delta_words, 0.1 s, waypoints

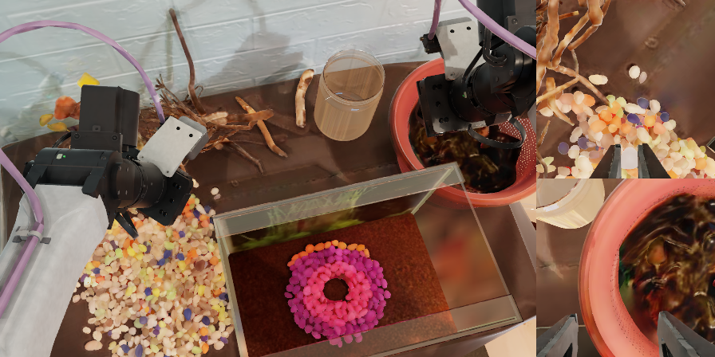R 223 549 324, -7 93 36, 98 0 21, 41. L -128 638 251, 27 91 32, 84 -6 -54, 8. Camera 754, 0 92 38, 100 0 0

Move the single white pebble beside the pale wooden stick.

R near 1 tipaway 0 open 1 L right 24 down 5 away 25 tipaway 3 cw 6 tipleft 1 close 3
